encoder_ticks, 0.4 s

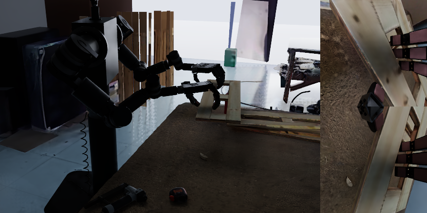R joints 135 -98 -130 -74 -44 37 52, 675 -50 241, 45 81 -38, 83 -54 -16, 54, tips -43 85 161, -14 161 186, -26 177 156, -26 188 122. L joints 51 74 93 74 93 40 68, 711 315 240, 2 -92 -39, -98 -9 16, 57, tips -33 -92 162, -8 -172 181, -28 -181 147, -31 -191 114. Torso joints 27. Base. Camera 629 -1968 919, -10 93 -34, 99 11 0
3589,935,564,1204,1551,2468,2644,54,-43,85,161,-14,161,186,-26,177,156,-26,188,122,2625,2888,3101,2891,3105,2505,2822,57,-33,-92,162,-8,-172,181,-28,-181,147,-31,-191,114,27,0,0,2048

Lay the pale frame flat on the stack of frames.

3589,934,564,1204,1551,2468,2644,52,-43,85,161,-14,162,187,-25,177,156,-26,188,122,2625,2888,3101,2890,3104,2505,2822,56,-33,-93,162,-7,-173,181,-27,-181,147,-31,-191,114,27,12,17,2045
